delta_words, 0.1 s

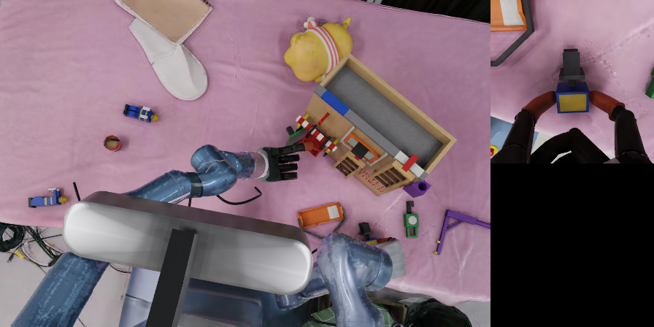R 297 1091 8, -2 99 11, 98 0 21, 36, tips 29 101 118, 23 130 140, 4 69 73, -14 77 67, -32 79 67. L 144 1018 230, 95 -4 30, 0 99 14, 50, tips -17 88 125, -3 132 151, 7 71 81, 25 77 72, 45 80 77. Camera 1111, 0 98 18, 100 0 0

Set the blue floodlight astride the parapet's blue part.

R left 1 up 30 away 3 tipnear 1 ccw 2 tipleft 1 close 36t500500500i500500500l500500500 L left 8 near 3 open 16t500497503i500503500r500500500
